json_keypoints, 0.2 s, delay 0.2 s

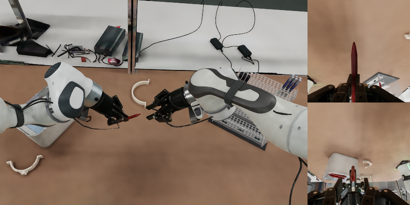R 484 -75 312, -3 76 -65, -100 -3 2, 43. L 490 21 259, 0 -62 -78, 100 -2 2, 8. Camera -10 -6 1097, 57 -9 -82, -3 -100 9
{"right": {"points": [487.5, -166.8, 390.2, 515.4, -74.6, 311.9, 452.1, -76.3, 313.0]}, "left": {"points": [489.3, 96.1, 352.6, 503.8, 21.1, 259.0, 475.4, 21.8, 258.4]}}

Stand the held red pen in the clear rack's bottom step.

{"right": {"points": [493.9, -153.7, 382.0, 523.2, -61.1, 304.6, 459.2, -62.9, 304.6]}, "left": {"points": [489.6, 76.9, 356.6, 502.2, 0.7, 264.3, 482.1, 0.1, 264.2]}}
